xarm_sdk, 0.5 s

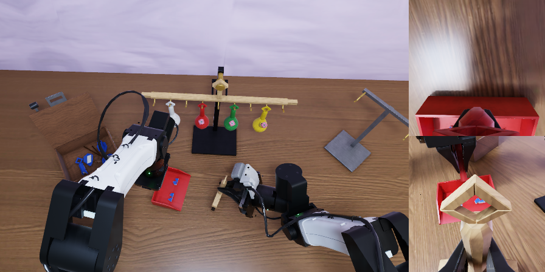R 319 -1 101, 32 88 -34, 93 -37 -8, 14. L 354 190 56, 2 11 -99, 97 -23 0, 14. Camera 66 59 849, 47 -1 -88, 1 -100 2
right.set_servo_cartesian([318.6, -0.8, 101.3, -167.3, -69.7, 56.6])
right.set_gripper_position(122)
left.set_servo_cartesian([353.9, 190.3, 55.9, -179.8, -6.3, 76.9])
left.set_gripper_position(120)

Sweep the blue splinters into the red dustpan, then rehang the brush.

right.set_servo_cartesian([297.3, -86.6, 130.8, -177.9, -73.4, 65.1])
right.set_gripper_position(0)
left.set_servo_cartesian([353.0, 190.4, 52.9, -179.2, -6.6, 77.0])
left.set_gripper_position(0)
